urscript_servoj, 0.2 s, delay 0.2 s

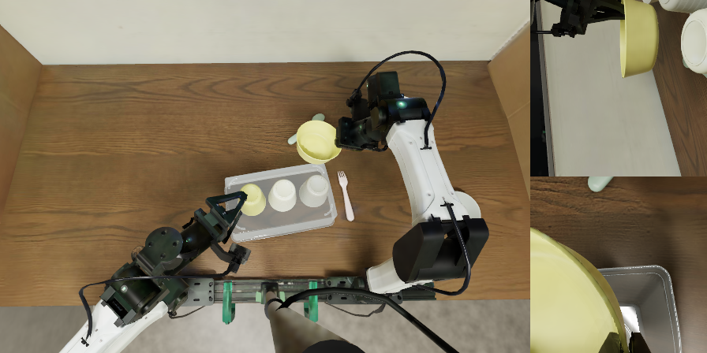R joints 4 98 88 -66 -18 8, 365 -180 198, 21 32 -92, -2 -94 -33, 4. L joints -43 25 32 -21 6 91, 179 68 286, 65 -71 -25, -17 18 -97, 87. Camera 33 15 910, 32 0 -95, -1 -100 0
servoj([0.0632, 1.7045, 1.5446, -1.1514, -0.3155, 0.1390]) # right
rq_move(243) # right
servoj([-0.7587, 0.4341, 0.5627, -0.3614, 0.0962, 1.5942]) # left
rq_move(15) # left

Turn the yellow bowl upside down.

servoj([0.1924, 1.6711, 1.6116, -1.2473, -0.4350, 0.0776]) # right
rq_move(255) # right
rq_move(16) # left
